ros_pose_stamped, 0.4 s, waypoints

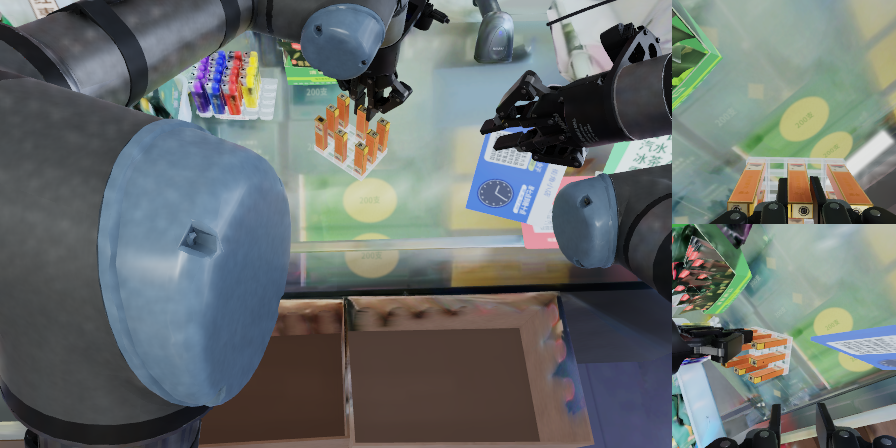R 474 -228 191, 34 55 -77, -39 -66 -64, 28. L 607 -74 77, 1 1 -100, -62 -79 -1, 19. Camera 71 -7 753, 45 -2 -89, -3 -100 1
right_pose: {position: {x: 0.4742, y: -0.2280, z: 0.1905}, orientation: {x: -0.905, y: 0.253, z: -0.096, w: 0.328}}
right_gripper: {position: 0.0281}
left_pose: {position: {x: 0.6067, y: -0.0743, z: 0.0773}, orientation: {x: -0.945, y: 0.327, z: -0.003, w: 0.006}}
left_gripper: {position: 0.0189}

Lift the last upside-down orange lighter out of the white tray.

right_pose: {position: {x: 0.4743, y: -0.2280, z: 0.1909}, orientation: {x: -0.905, y: 0.253, z: -0.095, w: 0.328}}
right_gripper: {position: 0.0285}
left_pose: {position: {x: 0.6075, y: -0.0697, z: 0.1082}, orientation: {x: -0.946, y: 0.325, z: -0.002, w: 0.004}}
left_gripper: {position: 0.0281}
